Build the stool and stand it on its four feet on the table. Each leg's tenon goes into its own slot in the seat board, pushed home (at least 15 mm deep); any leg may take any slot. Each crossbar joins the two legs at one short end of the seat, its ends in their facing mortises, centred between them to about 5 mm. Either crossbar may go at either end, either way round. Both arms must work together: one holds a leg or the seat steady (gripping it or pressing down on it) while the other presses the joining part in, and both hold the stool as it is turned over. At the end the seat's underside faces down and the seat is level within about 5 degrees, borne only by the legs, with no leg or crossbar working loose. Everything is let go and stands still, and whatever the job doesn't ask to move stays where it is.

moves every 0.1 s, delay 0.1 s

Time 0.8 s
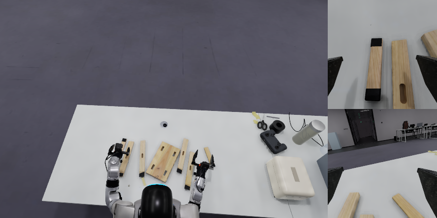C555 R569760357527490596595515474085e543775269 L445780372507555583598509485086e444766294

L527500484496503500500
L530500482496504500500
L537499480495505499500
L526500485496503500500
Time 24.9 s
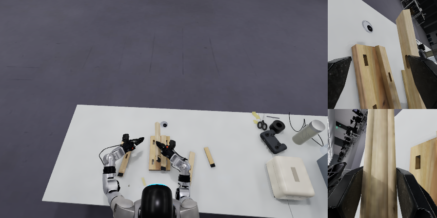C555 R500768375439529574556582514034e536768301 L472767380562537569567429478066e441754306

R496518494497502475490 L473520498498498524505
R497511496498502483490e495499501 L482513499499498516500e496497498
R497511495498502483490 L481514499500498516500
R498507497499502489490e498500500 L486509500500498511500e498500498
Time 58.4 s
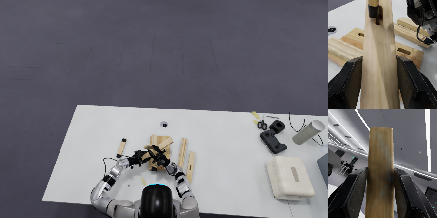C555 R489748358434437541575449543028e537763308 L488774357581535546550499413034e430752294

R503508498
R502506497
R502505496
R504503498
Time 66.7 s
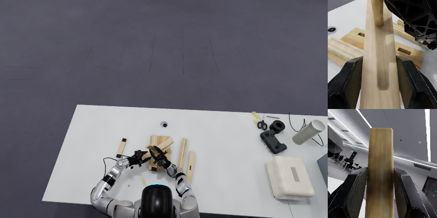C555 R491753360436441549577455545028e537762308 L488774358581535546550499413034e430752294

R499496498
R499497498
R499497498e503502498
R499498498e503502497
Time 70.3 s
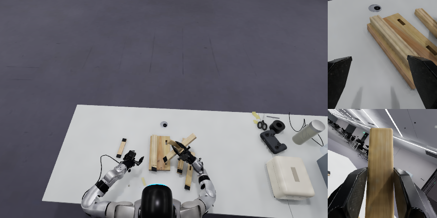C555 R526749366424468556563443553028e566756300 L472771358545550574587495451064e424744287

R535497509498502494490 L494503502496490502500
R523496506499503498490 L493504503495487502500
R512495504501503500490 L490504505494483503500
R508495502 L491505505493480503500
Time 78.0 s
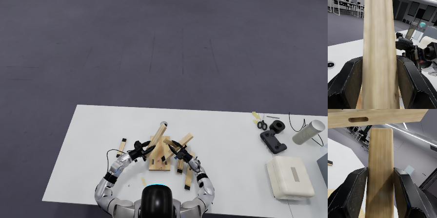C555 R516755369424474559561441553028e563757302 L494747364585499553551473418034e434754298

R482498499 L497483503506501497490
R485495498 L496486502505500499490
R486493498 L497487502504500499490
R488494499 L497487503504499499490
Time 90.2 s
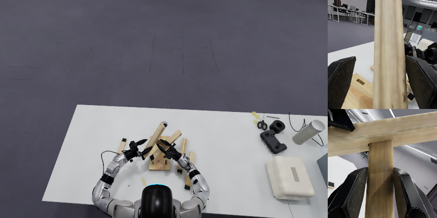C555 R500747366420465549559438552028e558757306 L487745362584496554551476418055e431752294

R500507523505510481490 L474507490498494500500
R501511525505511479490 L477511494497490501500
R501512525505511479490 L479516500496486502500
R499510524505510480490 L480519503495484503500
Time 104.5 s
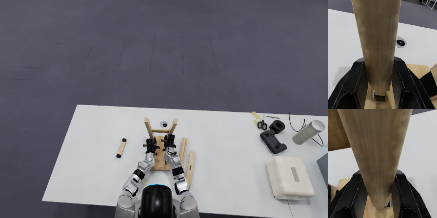C555 R516777392496544590597521494022e535761309 L491782391506527596598482499021e464764308

R503496502505495491490 L497493505507500507490
R503498501505495491490 L497493505507500507490
R501501499503496494490 L497495504506500504490
R500503498501498497490 L499495502504500502490
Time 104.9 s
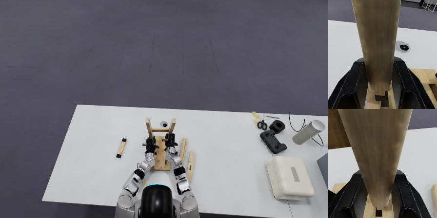C555 R517773393495536593599512500022e537761309 L490781392504521598599489499021e465763308

R499505498 L500496501
R500506498 L501496501
R500506498 L501496501
R500507498 L501497501
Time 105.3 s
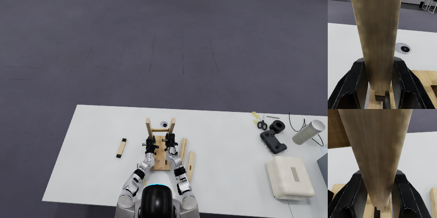C555 R517773393495535594599511502022e538761309 L489781393503520598600490498021e465763308

R500506498 L501497501
R500505499 L501497501
R500504499 L501497501
R500503499 L501497501
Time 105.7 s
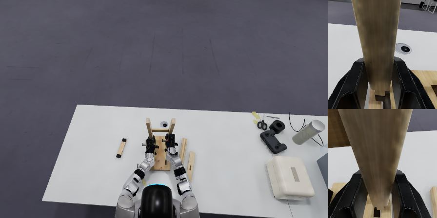C555 R518774393495536593599511502022e538761309 L489780393503519598600491498021e465763308

R500503499 L501498500
R499502499
hold
hold
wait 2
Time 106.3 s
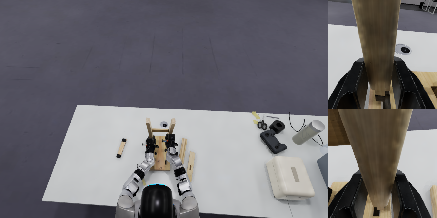C555 R518774393495536593599510502022e538762309 L490780393503518598600491498021e465763308

hold
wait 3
R500500498503500500490 L500502497503500500490
R501501496506500500490 L500503494506500500490
R500502495507499500490 L499504492507500499490
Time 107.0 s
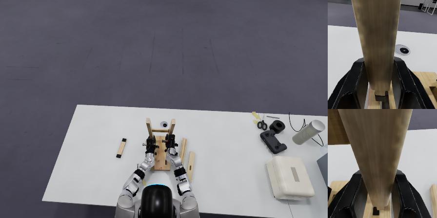C555 R518775392495535593599510501022e538762308 L490780392504517599600491498021e465763308

R499500495507499501490 L500504493507501499490
R499501497505499501490 L500506495504501498490
R499503498503500501490 L501508496
R499504499502500502490 L501509496
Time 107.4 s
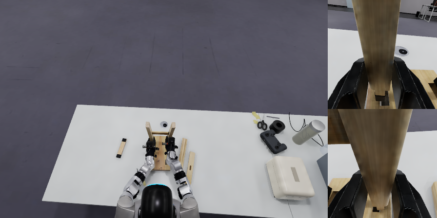C555 R517777391494530595599511503022e539765305 L490781390504510599599489497021e466765306

R500506499 L501512495500500499490
R499506499500500502490 L501512495499500498490
R499506498499499502490 L500512496498500498490
R499507498498499503490 L500512496497500498490
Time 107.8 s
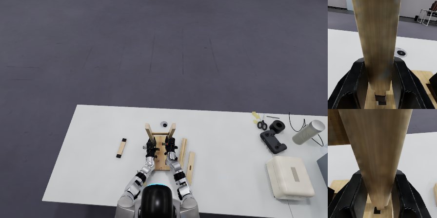C555 R517777391494527596599513503022e539766304 L491781390504507600599487497021e467765305

R499507498498499504490 L500512496497500497490
R499508497498500504490 L500512496497500497490
R499508497498500504490 L500512495497500497490
R499508496498500503490 L499511495497500499490
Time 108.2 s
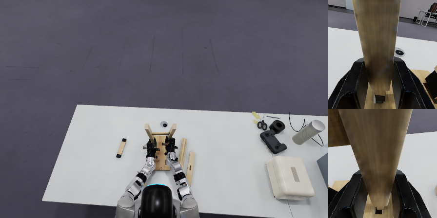C555 R517777391493525596599516503022e538766303 L491782390505507600599484496021e468766305

R499508496 L498511495
R501505496498500499490 L498510495497500501490
R501504496 L498510495498500502490
R501503496499500498490 L497510495497500503490
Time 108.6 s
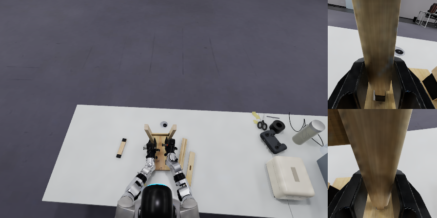C555 R517778389492527596598517503022e538767303 L491782389505507600599483496021e468766304

R501503496499500498490 L497510495497500504490
R501503498497500498490 L498511495496500503490
R501503500496500499490 L498511495495500502490
R501504503494500500490 L499512496493500501490
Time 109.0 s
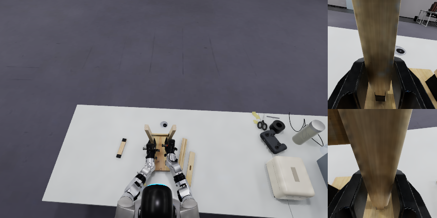C555 R517779389493529595599515503022e538766303 L490782388504508600599485497021e466766304

R501504505493500501490 L501512495492500501490
R501504506493500501490 L501513496491500500490
R502505506493501502490 L503513497490501500490
R503504506492501501490 L503514499488501499490
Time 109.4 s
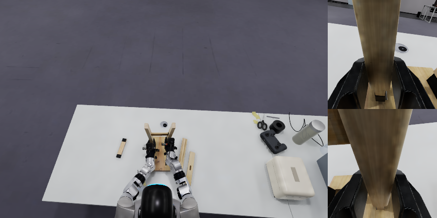C555 R516780390492535593599516503022e538765305 L490783388503513599599486499021e465766304

R503504506491501501490 L503514500486501499490
R503504504492501500490 L503514500487501499490
R503503503494501500490 L503514500489501499490
R503502502496501500490 L503513500493501499490
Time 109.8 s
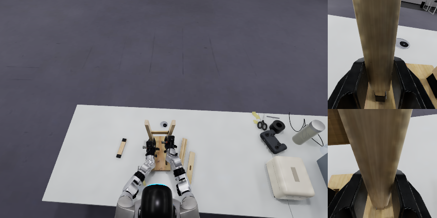C555 R516781392492543590599516501022e537762308 L490783390503523597599485501021e465765306

R503501501497501500490 L503513501495501500490
R502500501 L502513499496502500490
R502500500 L502512498496502500490
L501511497496501500490
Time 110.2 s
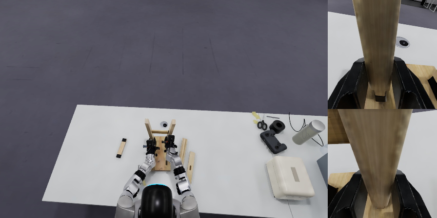C555 R516782392492546589599516500022e537761309 L491784391503525597599484501021e466764307

R501498501 L500511496496501500490
L500511497496501500490
L500510497496500501490
R501498501 L499509497497500501490
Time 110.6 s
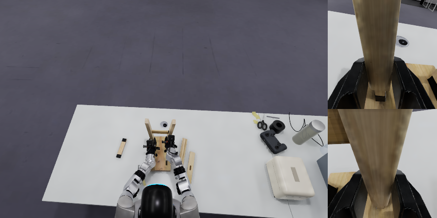C555 R517782392493546588599516500022e537761309 L491784391504525597599483500021e466764307

R500498501 L500508497497500501490
R500498501 L499507498
R500498501 L499507498
R500498501 L499506498
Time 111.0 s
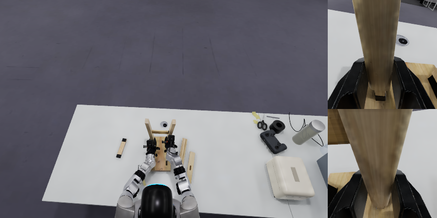C555 R517782392493547588599516500022e537761309 L491785391505526596599483500021e466764307

L499505498
L499504498
L499503499
L499502499
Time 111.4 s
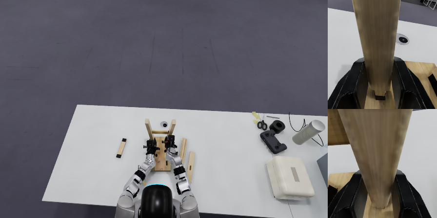C555 R517782392492547588599516500022e537761309 L491786390505527596599484500021e466764307

L499502499
L499502500
hold
hold
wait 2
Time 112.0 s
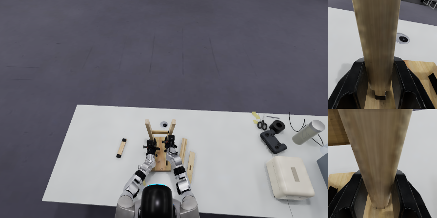C555 R516782392492547588599516500022e537761309 L491786390504527596599484500021e466764307

R500500501 L499503499
L500505499
R499500510 L498504509
R498500519 L497503519
R498501525 L496502524
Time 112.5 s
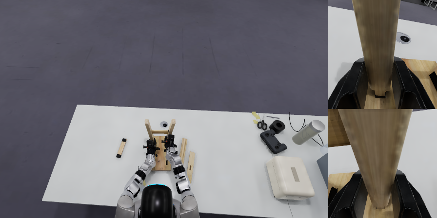C555 R516782394492547588599516500022e536759311 L491787392504528596599484501021e468763308

R499502525 L494501525
R501502515 L497500515
R501501505 L500499504
R502501499500500501528 L500499499501501499528
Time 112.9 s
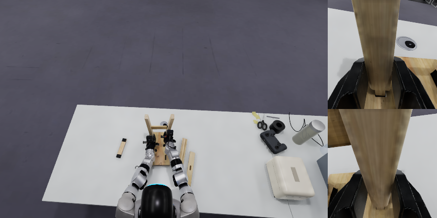C555 R514782401492547588599516500022e532750317 L489788399504528596599484501021e476754315

R502501499500500500528 L501498500501500499528
R502503499499500500522 L503493502502501499522e501499500
R500508497 L503482507506500499500
R500508496 L503480508507501499500
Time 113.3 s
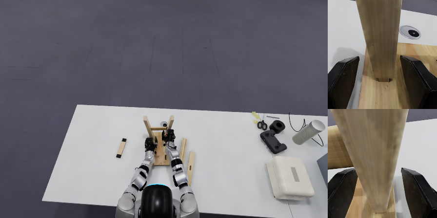C555 R515780402493544589599517500048e532751317 L489792397504532595599485501047e475755314

R500507497 L502485505505500499500
R499505498 L502491503503500499500
R500502499 L502495502e501498501
hold
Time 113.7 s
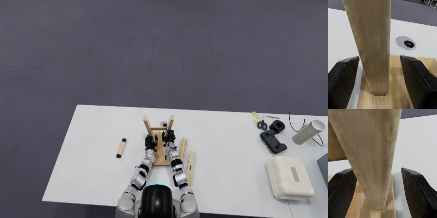C555 R515782401493546588599516500048e532751316 L490788398504528596599484500047e474756314

R499495491 L499497489
R501491482 L499493477
R499483477 L510485469501504499500
R498477477 L512482469501504500500
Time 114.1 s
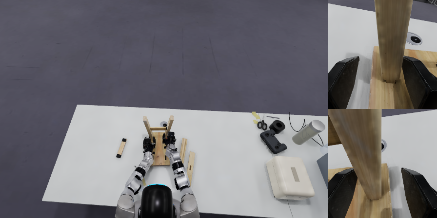C555 R516782397493547588599516499048e535756314 L487789393502529596599485502048e467761310

R493472485504496498493 L508488475497506502494
R489466493506493496493 L506493479494509503494
R484463501507490494486 L506499484491512505487
R483461505508488494490 L504504486490513506490
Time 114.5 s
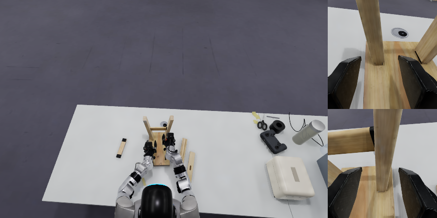C555 R514772392490543590599513505040e537759311 L489785385510532594599489494041e458765305

R486470505506491495495 L502505490491510504494
R485475506505491496490 L503503491491512504490
R484475508505491495490 L502502490490513505491
R486480513505492495487 L501503489488515507486e489490505
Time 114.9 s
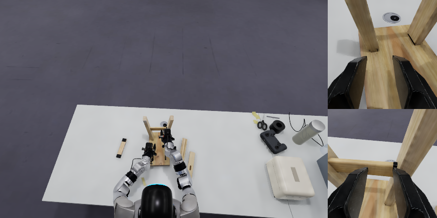C555 R508760395481536591598506518026e537754315 L490786381521544588598495480027e453763305

R489488515503494496491 L503503487487515507490e491490506
R493499518502497498490 L501504488487515507488
R494505519501499499494 L498503488488514507492
R494511520500501499489 L499507489489512506488
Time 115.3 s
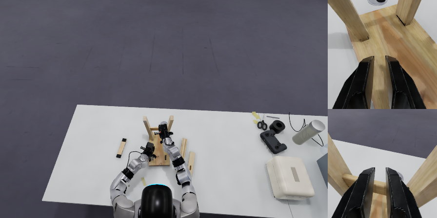C555 R503755400475533591596501527011e535747319 L492788377532558575592500461010e450759308

R495512521500501499492 L500510490490510504492
R500511514 L498514494493506502500
R504507507 L496516498496503501500
R503510501 L496517501
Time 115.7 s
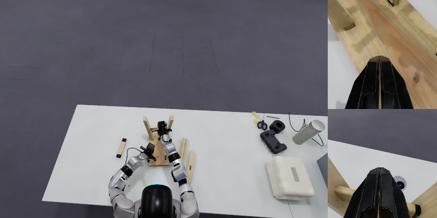C555 R501758405475533591596501526000e530741321 L493791373538567564586500449000e448756310

R501513499 L494518503
R501511499 L495513503
R501511499 L494509501
R500510499 L493509498497497501500
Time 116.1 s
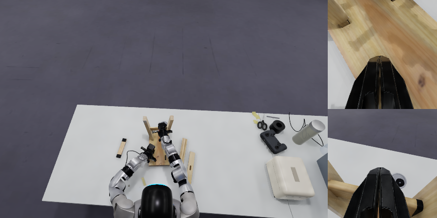C555 R501762405475533591597501526000e530743320 L494794374540565565585500448000e449756309

R500512498 L493509498497497502500
R500508499 L493509498496498501500
R500507499 L493509497496498501500
R500510498 L492509497496498501500
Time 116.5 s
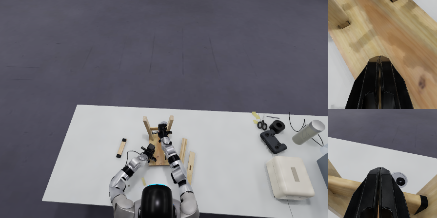C555 R501764405475531592597501526000e530744320 L494794374539565565585500448000e449757309

R500513498 L493508497497498501500
R501515497 L493508497497498501500
R501517496497500499500 L493508497497498502500
R501516496496500499500 L494507497498499502500
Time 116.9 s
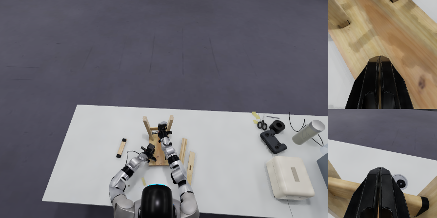C555 R501764405475528593597501526000e529744319 L494794374540565565586499448000e449757309

R501516496495500499500 L495507498498499502500
R501516496495500499500 L495507498
R501516496495500499500 L495507498
R501516496495500498500 L495507497
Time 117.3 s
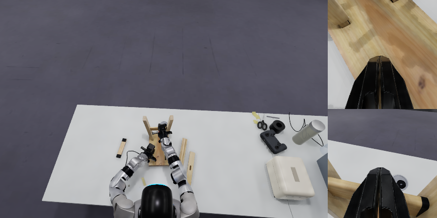C555 R501764405475528593597501526000e529745319 L494794374540565565586498448000e449757309

R501516496495500498500 L495507498498499502500
R501514496496500498500 L495506498
R501514496496500499500 L495507497498499502500
R501514496496500499500 L495507497
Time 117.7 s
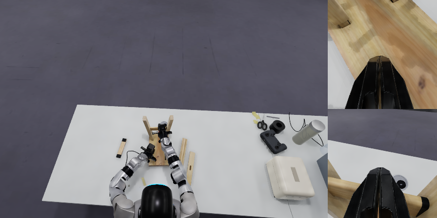C555 R501764405475528593597501526000e529745319 L494794374540565565586498448000e449757309

R502514497496500499500 L495506498
R502513497496500499500 L495507498498499502500
R502513497496500499500 L495507497498499502500
R501513497496500499500 L495507497498499502500
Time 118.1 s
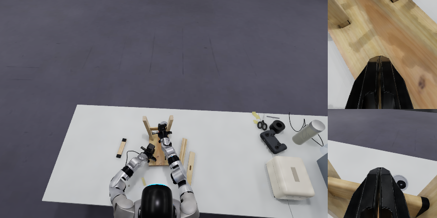C555 R501764405475527593597501526000e529745319 L494794374540565564586498448000e449757309

R502513496495500499500 L495506497
R502512497496500499500 L495507497498499502500
R501513496496500499500 L495507497498499502500
R502513497496501499500 L495507498498499502500
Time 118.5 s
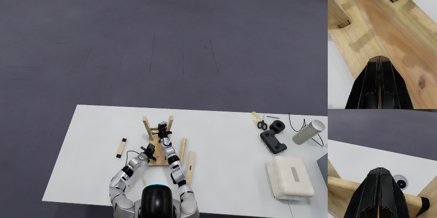C555 R501764405475528593596501526000e529745319 L494794374540565564586498448000e449757309

R502513497496501499500 L495507498498499502500
R502513497496501499500 L495507497498499502500
R502512497496500499500 L495507497498499502500
R502512497496500499500 L495506497498499502500
R501512497496500499500 L495507497498499502500
R502501496496500499500 L487499494498499502500
R502489495496500499500 L480492490498499502500
R504483484497500499500 L477485487
R508478476 L481478488
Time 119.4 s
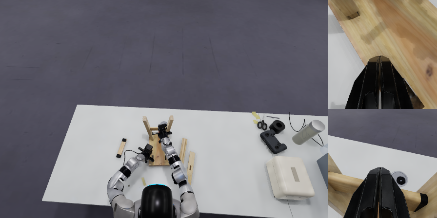C555 R502765403475533591596500526000e531746319 L488794372537568563586500450000e446756308

R505474470503499501500 L478477499501498498526
R505474470504499502500 L473477511502495497526
R507476471505500502500 L469479517502492497518
R506478480505500503500 L478482516502494497500
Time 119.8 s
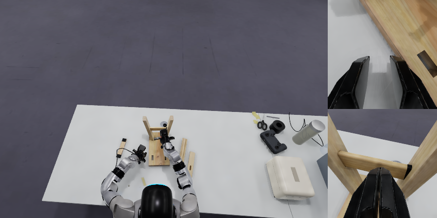C555 R505762391476536590596499526000e538755314 L475792370530573561589500455025e439753305

R512486481502503502515 L477481517503494498526
R519495479499506502515 L472481519502493498526
R524501474498507502511 L464480521502491499514
R518496482500506502500 L475482518503494498500
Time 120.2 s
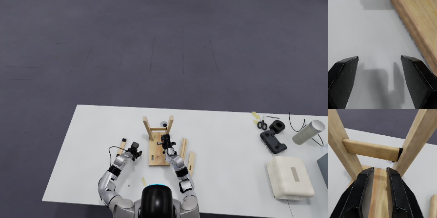C555 R509763384479539590597500523014e541760310 L466791372525575561592500462050e437750306

R519496481500506502515 L474484518503494498520
R522500478499507502515 L470485520503493499520
R524504472497507502509 L462486522503491500511
R516498482499505502500 L474488518504494500500
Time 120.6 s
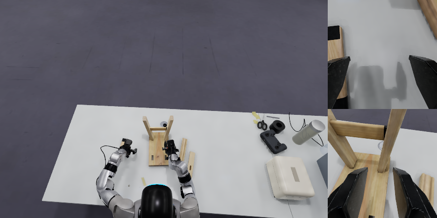C555 R516766376485543589599501516029e542765304 L455790375520578559595498470069e436746307

R517498482499505501515 L473493518504494500500
R520502478498506501515 L471496519504494500500
R524506473497508501508 L464498522503493501500
R518502481499506502500 L474497518503495501500
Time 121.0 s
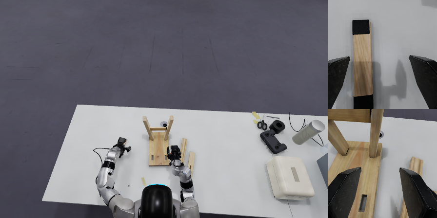C555 R523769368491548587599501510044e542768299 L444792379515579559598498478069e437744309

R518502480499506501515 L485494513504498501500
R521505476498506501515e507507483 L496490510505500501500
R524508471496507501508e508508479 L502487511506501500500
R523510471496507501512 L503487511506501500500
